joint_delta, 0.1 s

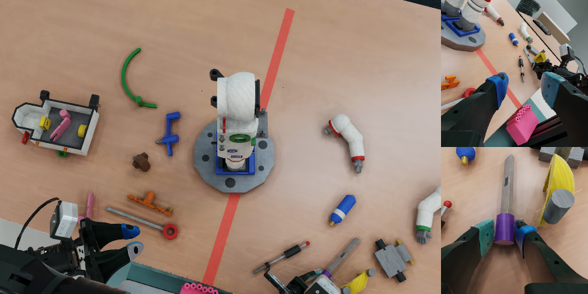R joints -28 5 -17 68 37 -26 32, 155 -202 14, 76 -39 -52, -46 -89 -2, 18. L joints 10 -56 69 72 -40 -35 -63, 118 125 126, 56 -83 -9, -62 -48 62, 30. Camera 60 -38 912, 30 9 -95, 28 -96 0

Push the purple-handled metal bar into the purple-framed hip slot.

R500498501498501497498482 L500500500500500500500499
